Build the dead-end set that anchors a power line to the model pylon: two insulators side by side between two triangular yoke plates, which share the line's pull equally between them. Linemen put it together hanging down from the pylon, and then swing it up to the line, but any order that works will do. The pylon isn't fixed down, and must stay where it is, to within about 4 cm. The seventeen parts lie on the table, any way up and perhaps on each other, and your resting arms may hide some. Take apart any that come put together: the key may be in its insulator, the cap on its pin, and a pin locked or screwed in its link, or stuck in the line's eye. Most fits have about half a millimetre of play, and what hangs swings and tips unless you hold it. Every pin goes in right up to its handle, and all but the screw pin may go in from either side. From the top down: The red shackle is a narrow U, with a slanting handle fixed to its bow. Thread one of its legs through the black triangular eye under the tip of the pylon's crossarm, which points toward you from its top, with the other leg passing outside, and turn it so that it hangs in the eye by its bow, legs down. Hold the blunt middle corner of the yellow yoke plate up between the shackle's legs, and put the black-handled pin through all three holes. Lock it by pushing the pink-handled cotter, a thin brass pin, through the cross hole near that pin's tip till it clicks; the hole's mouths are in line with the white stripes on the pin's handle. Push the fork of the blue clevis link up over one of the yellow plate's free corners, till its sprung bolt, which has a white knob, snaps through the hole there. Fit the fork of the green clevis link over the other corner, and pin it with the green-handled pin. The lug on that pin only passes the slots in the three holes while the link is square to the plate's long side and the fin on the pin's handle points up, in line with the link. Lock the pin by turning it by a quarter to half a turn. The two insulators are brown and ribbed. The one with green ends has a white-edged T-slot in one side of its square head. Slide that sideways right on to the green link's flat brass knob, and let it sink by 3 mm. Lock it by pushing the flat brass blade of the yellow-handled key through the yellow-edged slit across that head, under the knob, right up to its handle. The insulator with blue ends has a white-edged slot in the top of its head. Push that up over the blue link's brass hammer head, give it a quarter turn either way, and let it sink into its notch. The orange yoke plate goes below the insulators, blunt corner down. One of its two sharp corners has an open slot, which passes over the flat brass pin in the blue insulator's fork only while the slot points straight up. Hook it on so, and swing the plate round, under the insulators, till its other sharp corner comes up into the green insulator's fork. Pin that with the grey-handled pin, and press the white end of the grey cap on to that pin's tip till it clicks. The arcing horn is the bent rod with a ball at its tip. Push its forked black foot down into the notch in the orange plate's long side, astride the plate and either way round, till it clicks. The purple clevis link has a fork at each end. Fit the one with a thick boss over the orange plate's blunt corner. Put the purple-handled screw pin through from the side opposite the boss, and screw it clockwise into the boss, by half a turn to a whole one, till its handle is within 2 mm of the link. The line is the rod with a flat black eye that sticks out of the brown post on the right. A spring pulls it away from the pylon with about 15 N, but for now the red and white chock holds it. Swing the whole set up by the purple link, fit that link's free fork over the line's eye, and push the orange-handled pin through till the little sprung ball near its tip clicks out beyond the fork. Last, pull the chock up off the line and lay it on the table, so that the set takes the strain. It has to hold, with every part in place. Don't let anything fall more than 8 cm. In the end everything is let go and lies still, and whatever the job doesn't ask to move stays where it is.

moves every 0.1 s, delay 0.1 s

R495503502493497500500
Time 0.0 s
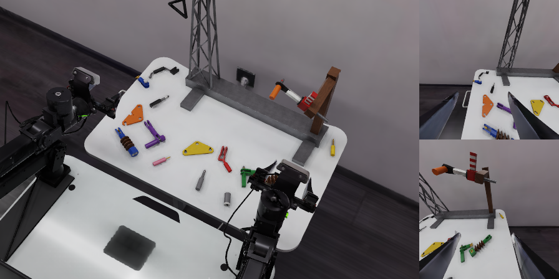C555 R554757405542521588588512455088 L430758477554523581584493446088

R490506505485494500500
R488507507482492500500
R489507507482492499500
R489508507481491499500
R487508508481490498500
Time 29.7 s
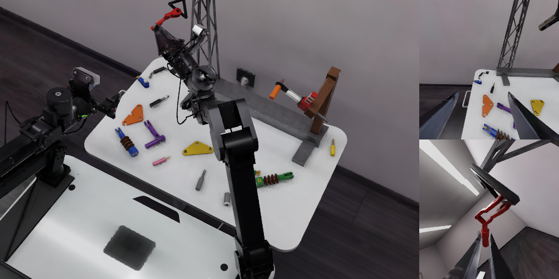C555 R465710487441448562516568572012 L430758477554523581584493446088

R503502504
R502502502
R501501501
hold
hold
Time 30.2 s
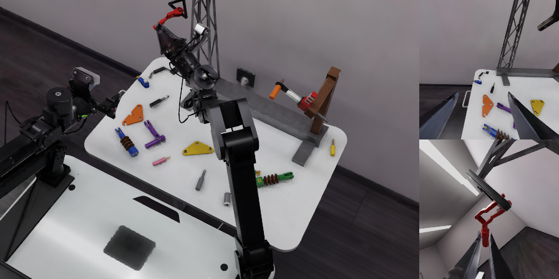C555 R466711488441448562516568572012 L430758477554523581584493446088

R504502504
R509502508
R513503511
R514503512
R508500505494495504490
R503497498489489507490
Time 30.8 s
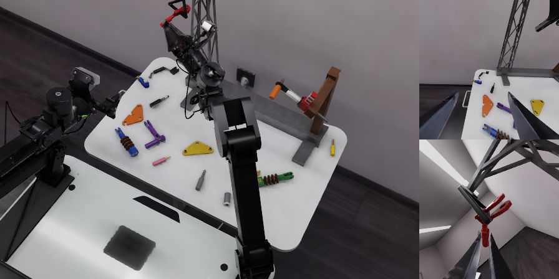C555 R472712492441449562515569571012 L430758477554523581584493446088

R499494494486486510490
R500493493485485510490
R501492493484485511490
R502492494484486511490
R502492495484486512490
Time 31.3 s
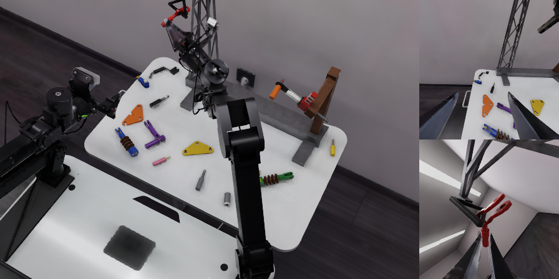C555 R471710489436452560491582556012 L430758477554523581584493446088

R503492495485486512490
R504492496485486513490
R504492496485487513490
R504492497484487513490
R505492497484487513490
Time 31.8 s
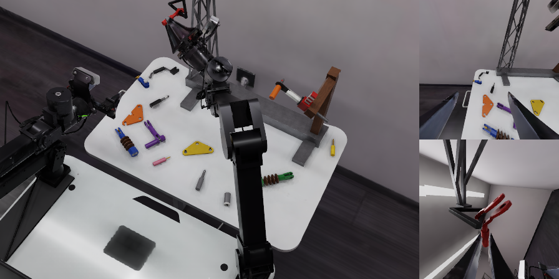C555 R471706486433452557463588530012 L430758477554523581584493446088

R505492498484487514490
R506492499485487514490
R506493500485488515490
R506493501485488515490
R507493502484489515490
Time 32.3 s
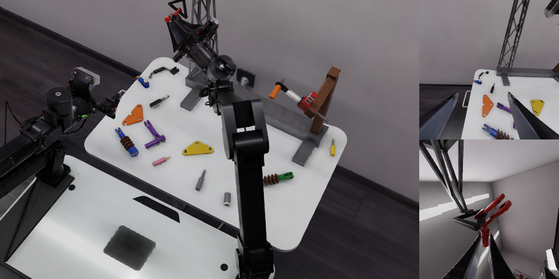C555 R473703484432450554441581501012 L430758477554523581584493446088

R508494502484489515490
R508494503484489515490
R508495504484490516490
R508495505483490516490
R509495505483491516490
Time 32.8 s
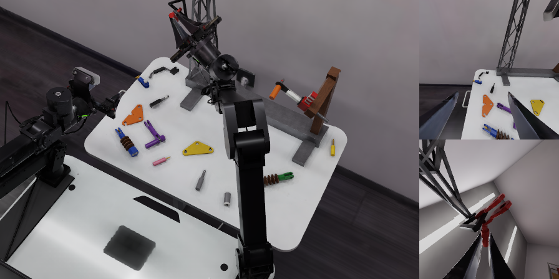C555 R475699484434448554428566476012 L430758477554523581584493446088

R506498505484495504490
R504500504485499492490
R503503503485500484490
R501504501486500481490
R500506500487501480490
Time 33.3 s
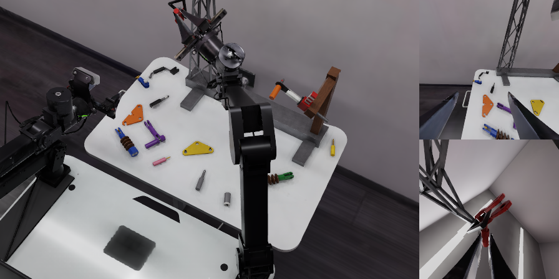C555 R478698485430463561432560458012 L430758477554523581584493446088

R500506500488501479490
R500505500492500486490
R500504499496500494490
R499503498
R500502499
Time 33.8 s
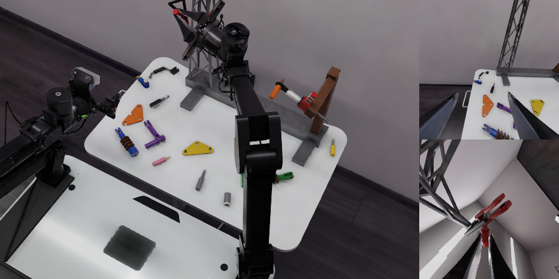C555 R478699485425485564445567451012 L430758477554523581584493446088

R500502499
R500502499
R500502499
R500502499
R500502499
R500502499
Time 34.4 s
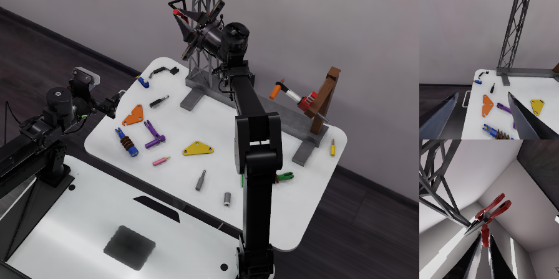C555 R478699485425486565445567451012 L430758477554523581584493446088

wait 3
R500502500500499500515
R499501500500499500515
R499501500500500500513
R500496502
R500495502
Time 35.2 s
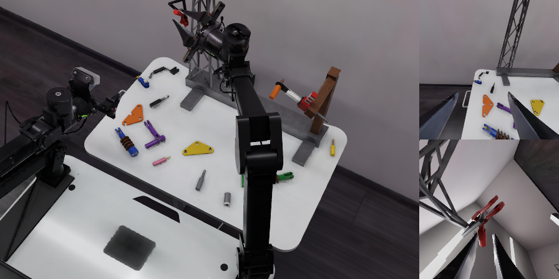C555 R478701484424488563446566448026 L430758477554523581584493446088

R501495501
R501496501
R500497501
hold
hold
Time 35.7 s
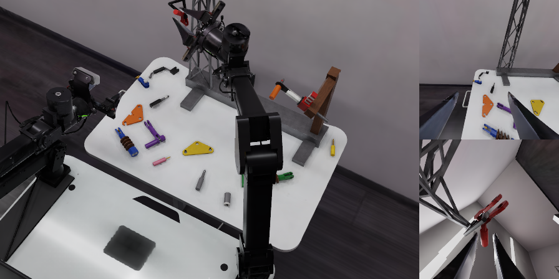C555 R478699484424486564445567450026 L430758477554523581584493446088

hold
hold
R511503491 L507503497496503506500
R523506481 L513506495492507511500
R521503482 L511504496494506510500
R514489489502500500500 L512505495493507511500
